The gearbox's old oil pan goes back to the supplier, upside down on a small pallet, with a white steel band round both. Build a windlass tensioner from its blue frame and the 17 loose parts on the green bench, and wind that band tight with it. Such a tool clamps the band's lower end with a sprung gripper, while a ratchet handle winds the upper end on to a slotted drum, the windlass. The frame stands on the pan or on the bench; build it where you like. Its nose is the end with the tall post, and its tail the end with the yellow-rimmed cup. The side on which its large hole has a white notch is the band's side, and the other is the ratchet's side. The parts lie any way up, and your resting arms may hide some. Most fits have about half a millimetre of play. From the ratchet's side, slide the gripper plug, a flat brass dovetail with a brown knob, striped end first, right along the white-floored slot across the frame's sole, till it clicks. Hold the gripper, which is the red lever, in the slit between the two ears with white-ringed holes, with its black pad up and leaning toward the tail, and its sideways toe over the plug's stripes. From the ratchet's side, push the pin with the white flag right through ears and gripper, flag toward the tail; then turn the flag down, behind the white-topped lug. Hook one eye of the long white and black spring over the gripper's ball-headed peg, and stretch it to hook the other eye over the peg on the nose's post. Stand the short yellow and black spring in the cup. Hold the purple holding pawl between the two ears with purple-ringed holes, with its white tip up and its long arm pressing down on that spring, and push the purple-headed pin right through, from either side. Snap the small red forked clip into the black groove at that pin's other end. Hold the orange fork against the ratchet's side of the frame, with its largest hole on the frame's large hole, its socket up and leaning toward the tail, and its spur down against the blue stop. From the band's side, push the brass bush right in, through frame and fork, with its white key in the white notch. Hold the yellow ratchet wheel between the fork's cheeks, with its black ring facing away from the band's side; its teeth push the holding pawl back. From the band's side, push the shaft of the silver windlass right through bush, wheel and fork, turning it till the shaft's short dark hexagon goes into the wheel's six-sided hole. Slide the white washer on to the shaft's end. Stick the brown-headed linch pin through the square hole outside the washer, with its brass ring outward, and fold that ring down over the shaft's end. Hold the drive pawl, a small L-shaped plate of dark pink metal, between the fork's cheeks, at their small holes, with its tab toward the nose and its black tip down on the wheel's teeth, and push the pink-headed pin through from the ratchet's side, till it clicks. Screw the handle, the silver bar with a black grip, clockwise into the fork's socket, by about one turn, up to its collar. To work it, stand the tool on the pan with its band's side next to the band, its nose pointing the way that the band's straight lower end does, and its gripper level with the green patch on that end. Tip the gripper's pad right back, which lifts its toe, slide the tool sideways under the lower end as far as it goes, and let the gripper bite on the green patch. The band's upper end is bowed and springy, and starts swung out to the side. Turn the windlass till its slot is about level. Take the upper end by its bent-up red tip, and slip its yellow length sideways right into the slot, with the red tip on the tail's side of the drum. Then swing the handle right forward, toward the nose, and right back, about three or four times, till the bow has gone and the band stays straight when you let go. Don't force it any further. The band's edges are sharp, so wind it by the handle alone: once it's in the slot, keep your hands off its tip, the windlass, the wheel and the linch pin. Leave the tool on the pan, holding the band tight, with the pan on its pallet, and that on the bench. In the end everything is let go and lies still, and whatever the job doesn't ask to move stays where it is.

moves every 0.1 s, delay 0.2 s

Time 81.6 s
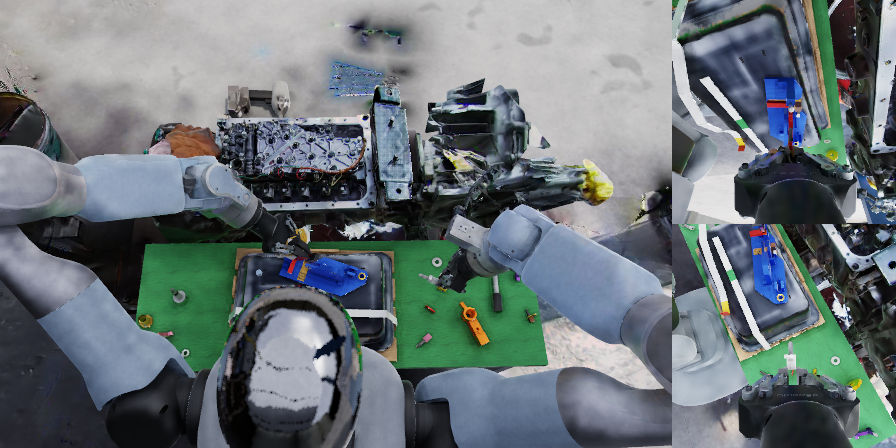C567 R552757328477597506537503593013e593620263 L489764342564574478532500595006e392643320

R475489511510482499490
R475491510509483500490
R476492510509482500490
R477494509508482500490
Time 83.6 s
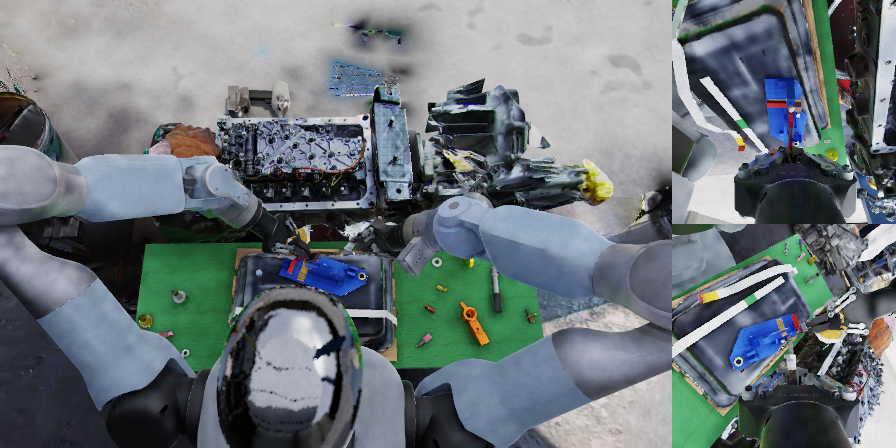C567 R508756348440577519438439550013e601635289 L489764342564574478532500595006e392643320

R483518514507487511490
R484521514506488512490
R485523515506488512490
R488523515505490512490
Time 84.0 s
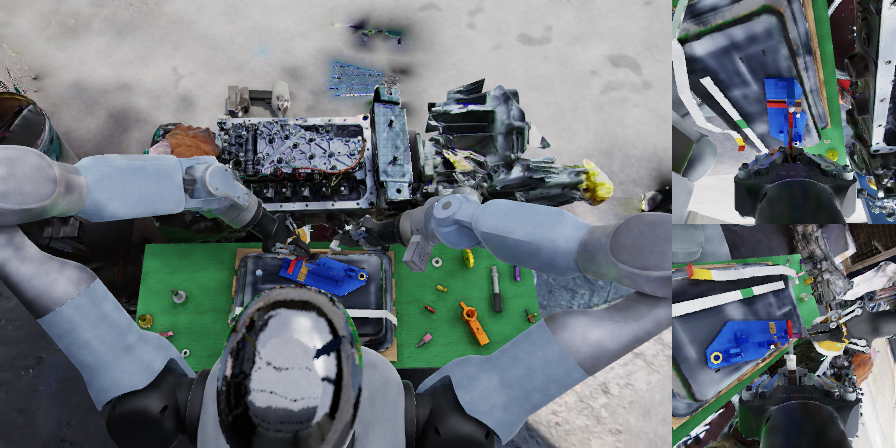C567 R500763352425565512441425530013e604648301 L489764342564574478532500595006e392643320

R491520513504493510490
R493517511503495508490
R495511507502497505490
R497510504
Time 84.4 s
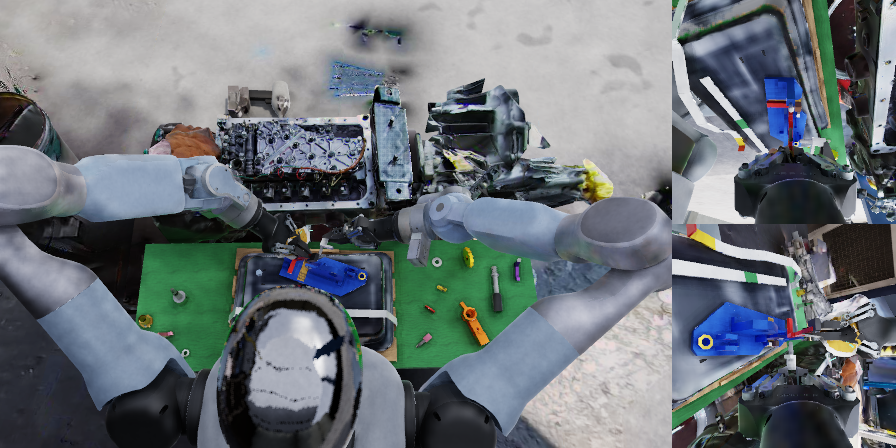C567 R495770356414551506450415518013e604661312 L489764342564574478532500595006e392643320

R496509501500499501490
R496508499
R498507500501500501490
R498505500
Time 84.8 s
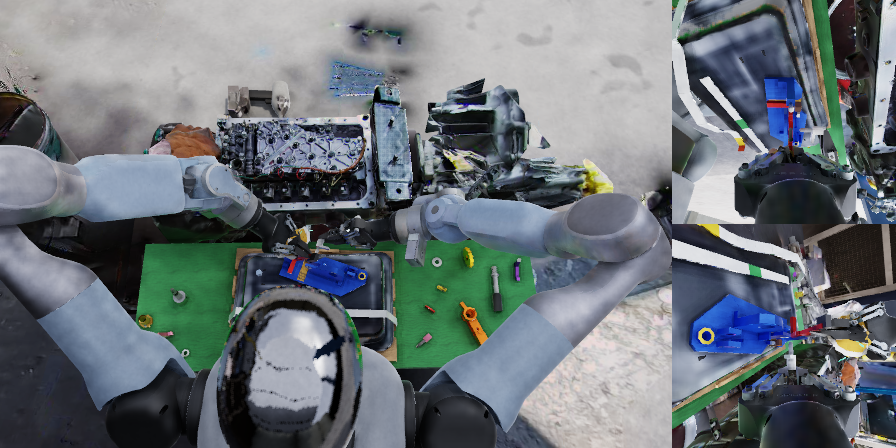C567 R493773356413550504452414517013e603666315 L489764342564574478532500595006e392643320

R498506500
R498505500
R498505500500499501490
R498504501
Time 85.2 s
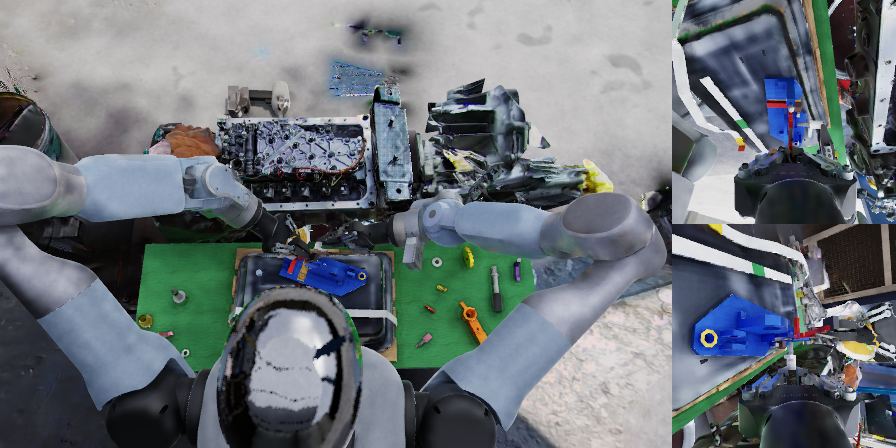C567 R492775355413549505453413516013e602668316 L489764342564574478532500595006e392643320

R500503501
hold
hold
hold
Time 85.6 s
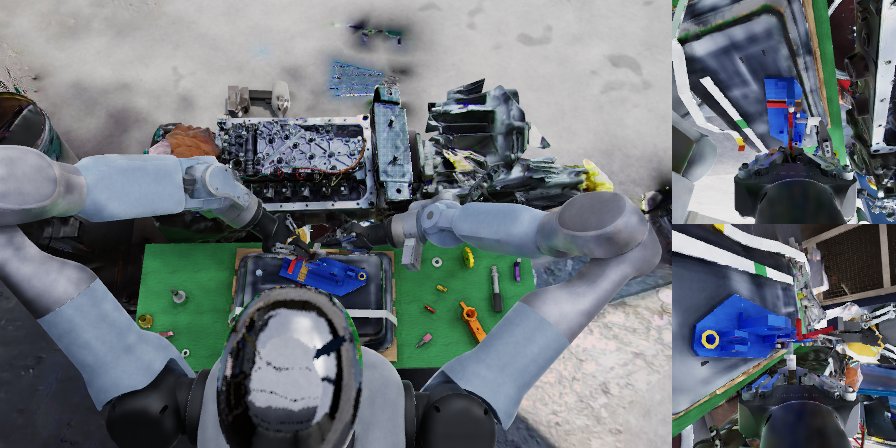C567 R491776355412548504453413516013e602669317 L489764342564574478532500595006e392643320

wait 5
L501501499499501499495
L502503498
L502503499
hold
hold
hold
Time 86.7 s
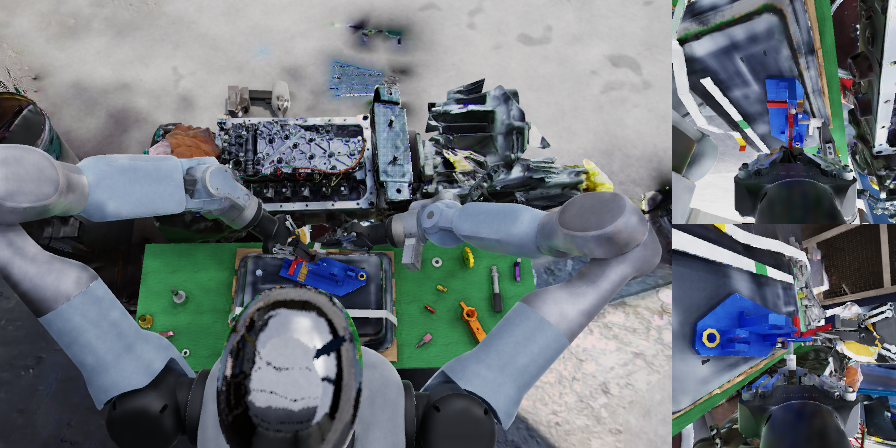C567 R491776355412548504453413516013e602669317 L490765341565573477533501594006e393644321

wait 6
L501500500499500501495
L502501500
L502502500
L501502499
L502502499
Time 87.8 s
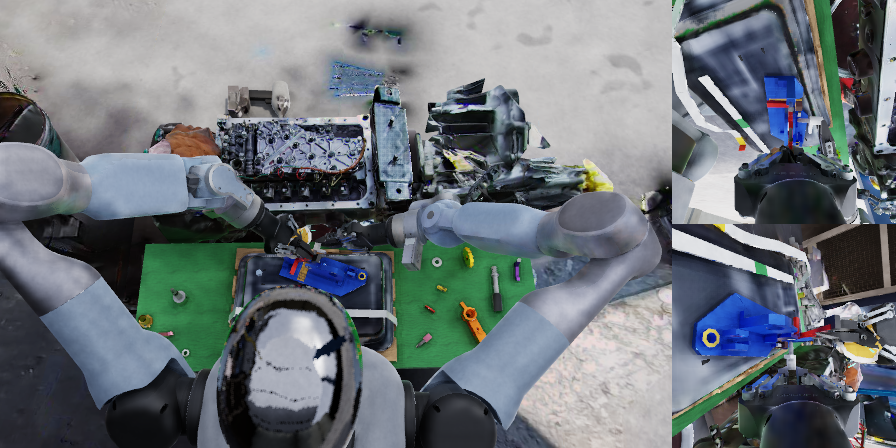C567 R491776355412548504453413516013e602669317 L491766341564573476534501594006e394644321

L502502499
L503503498
L503503498
L500500500
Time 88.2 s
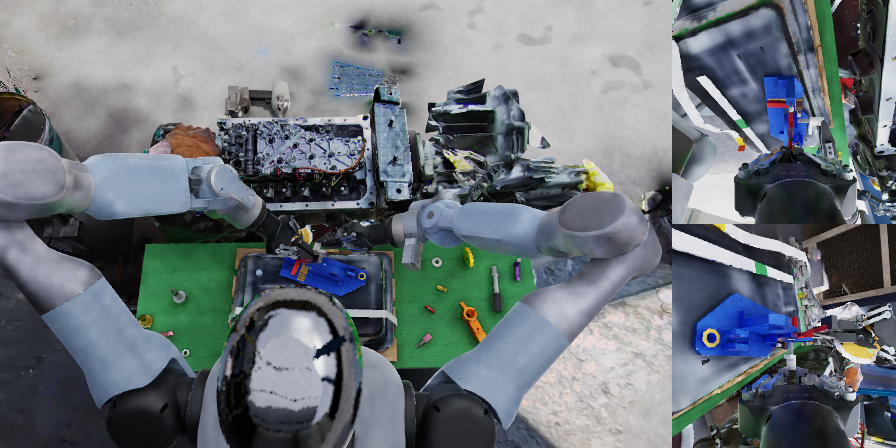C567 R491776355412548504453413516013e602669317 L491766341564573476533501594006e394644322

L500500500
hold
hold
hold
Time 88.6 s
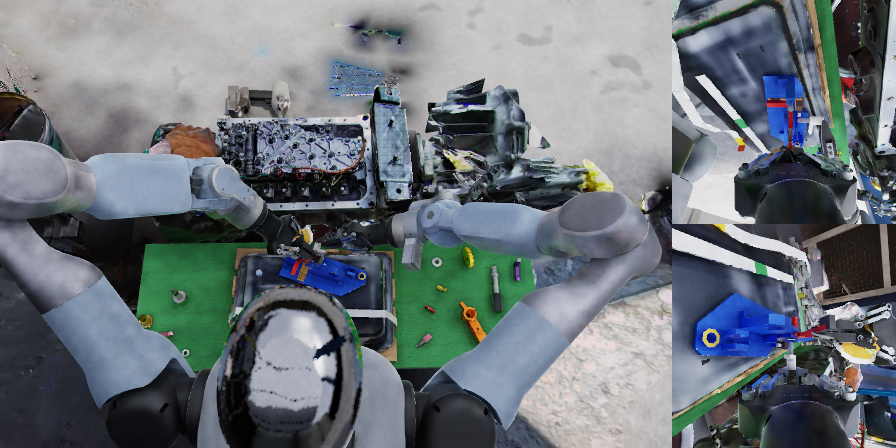C567 R491776355412548504453413516013e602669317 L492766341564573476533501594006e394644322

L501501500
L501502499
hold
L500500499
L499500499
L498499499
L498499498
L499500498
L500501498
L501502498
L501504497
L501503496
L500502496
L499501496
L498500496
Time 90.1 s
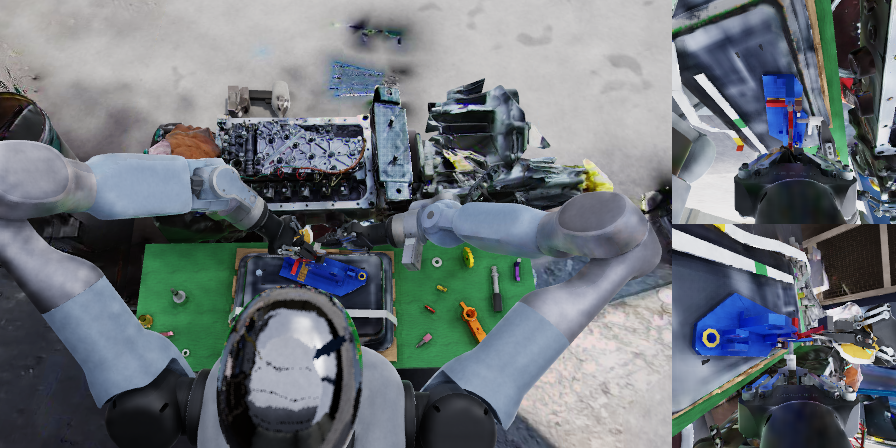C567 R491776355412548504453413516013e602669317 L492767341564573477533501594006e394644323

L498500496
L498500496
L498500497
L498501497
L500502498
L502503498
